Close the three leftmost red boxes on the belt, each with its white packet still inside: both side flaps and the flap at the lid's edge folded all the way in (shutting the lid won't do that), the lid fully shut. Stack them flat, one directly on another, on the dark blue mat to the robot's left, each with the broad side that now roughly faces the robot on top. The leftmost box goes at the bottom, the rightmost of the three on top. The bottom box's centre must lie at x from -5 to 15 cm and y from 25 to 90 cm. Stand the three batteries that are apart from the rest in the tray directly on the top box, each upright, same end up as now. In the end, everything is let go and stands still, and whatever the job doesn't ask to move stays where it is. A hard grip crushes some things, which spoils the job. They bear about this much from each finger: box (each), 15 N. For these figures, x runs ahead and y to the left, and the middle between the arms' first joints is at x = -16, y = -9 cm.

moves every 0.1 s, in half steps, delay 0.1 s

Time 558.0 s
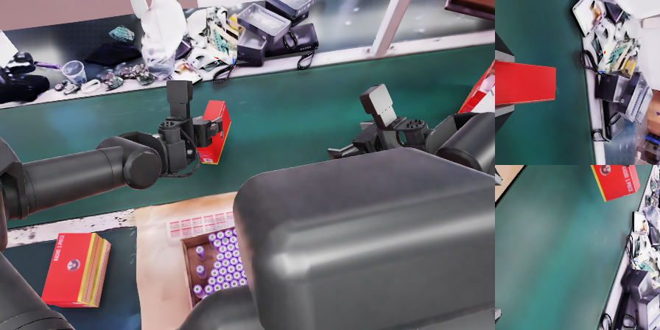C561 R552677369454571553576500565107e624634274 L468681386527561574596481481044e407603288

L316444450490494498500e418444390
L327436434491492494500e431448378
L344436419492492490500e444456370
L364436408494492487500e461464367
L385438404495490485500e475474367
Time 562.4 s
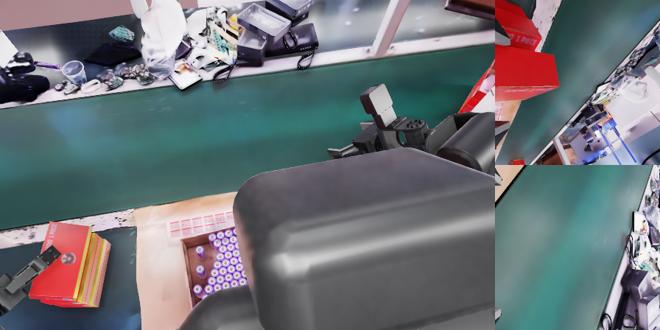C561 R552677369454571553576500565107e624634274 L398677302543537582565424500079e398595202

L487514502
L480510500
L473506501
L471492505500500502505
L473482505500500502505
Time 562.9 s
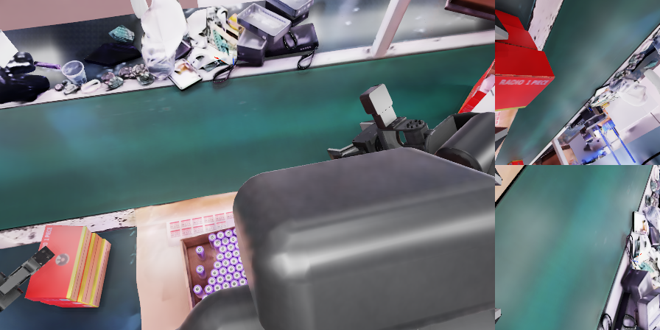C561 R552677369454571553576500565107e624634274 L393679302544537582564423500086e396595205

L473458505500500500509
L471442505500500500506
L481442505
L496454501
L511468496505514507495
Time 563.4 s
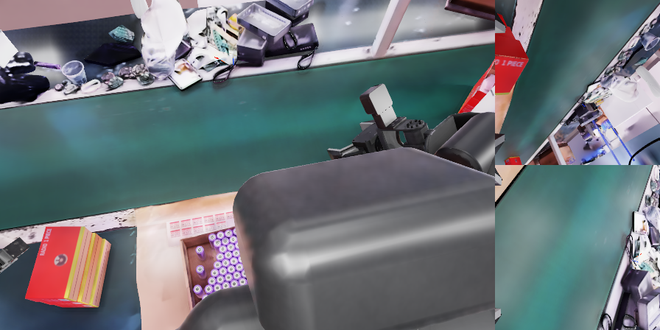C561 R552677369454571553576500565107e624634274 L388667303544536582564423500094e397592203

L519474495510526514495
L523476496511530516490
L525476498513530517490
L525476498513530519490
L525476496513532519490
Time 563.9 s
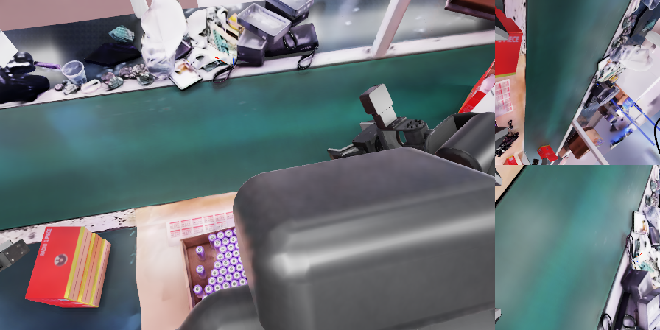C561 R552677369454571553576500565107e624634274 L393660302559536573571435474081e397590203

L525474498513532517490
L525476498513530517490
L525476496513530517490
L525476496513530517490
L523476498513530517490
